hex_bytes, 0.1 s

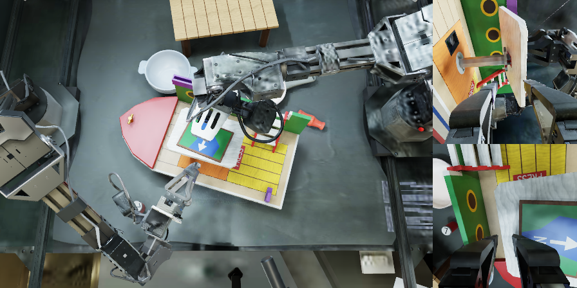R 4 661 271, 3 99 10, -41 11 -90, 17. L -42 680 154, 42 -1 91, 2 -100 -2, 31. Camera 825, 1 95 30, 100 -1 0

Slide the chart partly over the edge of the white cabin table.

7FC8407FA800800800BDE800800800800800800857
